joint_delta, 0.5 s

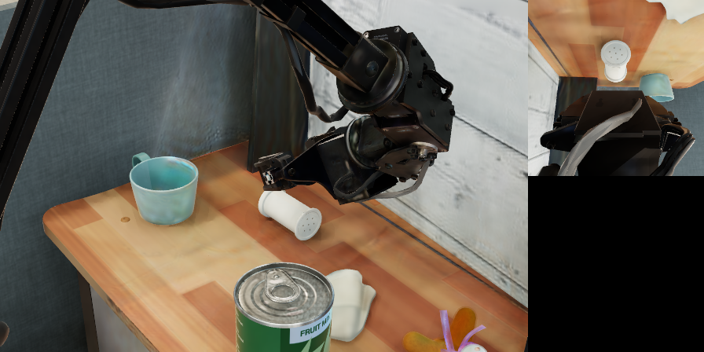R joints 8 31 12 63 69 52, 332 178 69, -12 81 -57, -99 -16 -1, 48. Camera -10 -349 431, 44 74 -51, 86 -51 0

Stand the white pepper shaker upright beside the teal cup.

R494552514521471441501
